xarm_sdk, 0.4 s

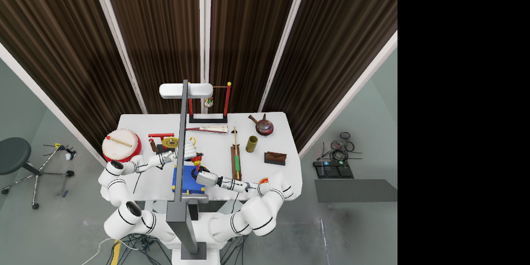R 329 -13 147, 70 38 -60, -26 92 29, 37, tips -11 94 119, -27 125 147, -23 74 84, -38 78 71, -54 82 61. L 395 7 155, 10 -48 -87, 16 -86 48, 61, tips -3 84 130, 11 134 151, 15 79 82, 32 81 74, 49 84 68. Camera -158 -37 1309, 53 2 -85, 1 -100 -2
right.set_servo_cartesian([328.5, -12.6, 146.6, 154.6, 48.0, 176.2])
right.set_gripper_position(302)
right.move_thumb(-10.5, 93.7, 119.1)
right.move_index(-26.5, 124.6, 146.6)
right.move_middle(-23.4, 73.6, 84.4)
right.move_ring(-37.6, 78.0, 70.7)
right.move_little(-54.1, 82.3, 60.9)
left.set_servo_cartesian([395.1, 7.0, 154.5, 151.0, -0.5, 10.6])
left.set_gripper_position(502)
left.move_thumb(-3.5, 84.2, 130.0)
left.move_index(10.7, 133.7, 151.1)
left.move_middle(15.1, 79.5, 82.4)
left.move_ring(32.1, 80.9, 74.5)
left.move_little(49.1, 84.3, 67.6)

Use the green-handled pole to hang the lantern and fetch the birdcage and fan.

right.set_servo_cartesian([341.9, -57.8, 177.1, 161.9, 44.2, 179.7])
right.set_gripper_position(407)
right.move_thumb(-11.1, 92.6, 121.1)
right.move_index(-26.5, 127.2, 147.0)
left.set_servo_cartesian([395.7, 7.1, 154.9, 151.0, -0.6, 10.6])
left.set_gripper_position(123)
left.move_thumb(-3.5, 83.9, 130.4)
left.move_index(10.7, 133.6, 151.1)
